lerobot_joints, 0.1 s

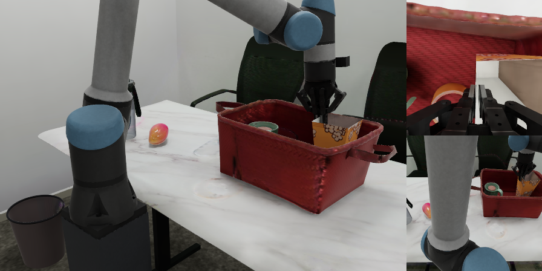R joints -224 -79 107 -124 -96 -42, 470 -305 169, 0 -14 -99, -4 -99 14, 5. Camera -435 -649 470, 73 59 -35, 63 -78 0
{"j1.pos": -224.4, "j2.pos": -78.7, "j3.pos": 107.3, "j4.pos": -123.9, "j5.pos": -95.5, "j6.pos": -42.1, "grip.pos": 6}

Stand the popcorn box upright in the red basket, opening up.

{"j1.pos": -224.3, "j2.pos": -78.6, "j3.pos": 107.4, "j4.pos": -124.0, "j5.pos": -95.6, "j6.pos": -42.1, "grip.pos": 53}
